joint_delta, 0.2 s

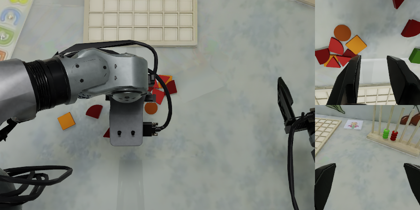R joints 5 -16 -24 -34 17 34 30, 275 -232 110, 93 19 -32, 20 -98 -1, 82. L joints -105 43 -108 -1 6 -17 -64, 250 66 54, 1 10 -100, -3 99 10, 31. Camera 151 5 686, 13 1 -99, 3 -100 0

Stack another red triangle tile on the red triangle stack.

L502440526580437542477499
